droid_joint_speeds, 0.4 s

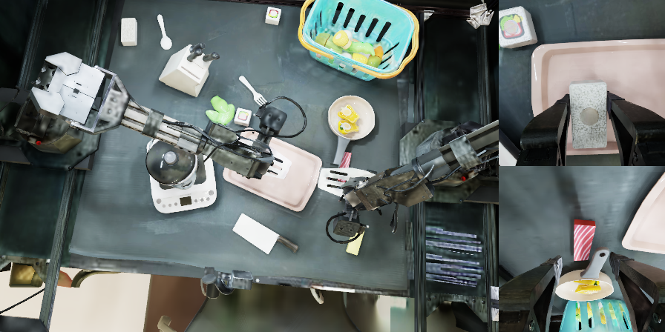R joints 29 -2 43 -18 61 -43, -55 -236 58, 33 -4 -94, 12 99 0, 50. L joints -11 33 -9 23 64 -92, -25 -26 42, 33 -10 -94, -33 -94 -1, 36. Camera -247 -15 953, 21 1 -98, 9 -100 1

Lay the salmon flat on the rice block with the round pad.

[-0.03, 0.08, -0.02, 0.04, -0.02, 0.09, 0.32, 0.04, 0.00, 0.05, 0.00, -0.08, 0.00, 1.00]
